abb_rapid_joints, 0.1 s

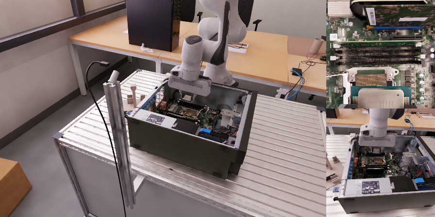R joints 21 -3 -3 -168 -4 165 41, 319 107 129, 1 -1 -100, 44 -90 2, 38. Camera 958 737 702, -49 -64 -59, -79 61 0
MoveAbsJ [20.8,-2.9,-2.7,-167.6,-3.6,165.0,40.7], vmax, fine, tool0;
g_MoveTo 38.0;

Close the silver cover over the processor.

MoveAbsJ [21.5,4.7,-0.4,-167.4,0.4,171.9,38.3], vmax, fine, tool0;
g_MoveTo 33.7;
